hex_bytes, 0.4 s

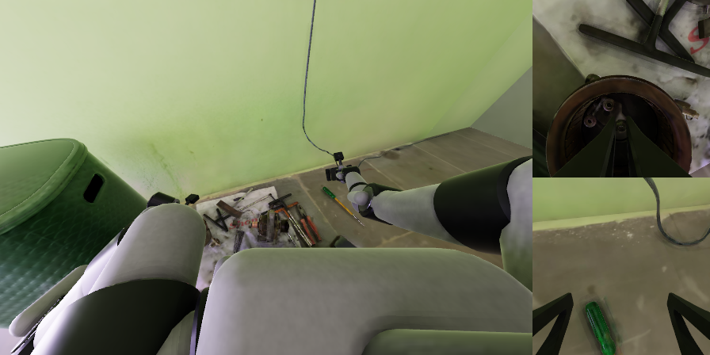R 401 596 627, 13 67 73, 98 -22 3, 89. L -337 642 333, 16 97 18, 95 -11 -28, 10. Base. Camera 750, 0 71 70, 100 0 0

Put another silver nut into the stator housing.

8008008008008008000267D27D58A9800800800F1E800800800
